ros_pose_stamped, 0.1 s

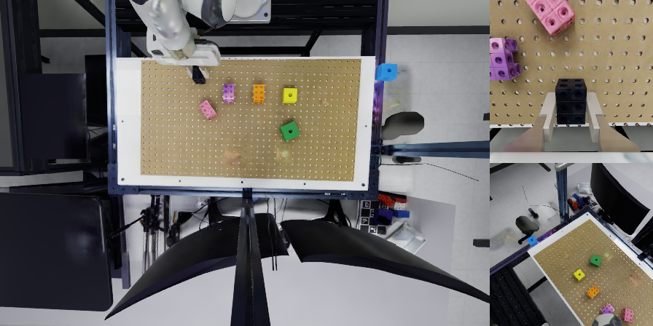R 319 -171 56, 1 1 -100, -3 -100 -1, 39. Camera 624 13 694, 6 -1 -100, 0 100 -1
pose: {position: {x: 0.3187, y: -0.1713, z: 0.0557}, orientation: {x: -1.000, y: 0.015, z: -0.007, w: 0.007}}
gripper: {position: 0.0392}

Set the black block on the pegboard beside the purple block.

pose: {position: {x: 0.3315, y: -0.1791, z: 0.0331}, orientation: {x: -1.000, y: -0.002, z: 0.001, w: -0.002}}
gripper: {position: 0.0338}
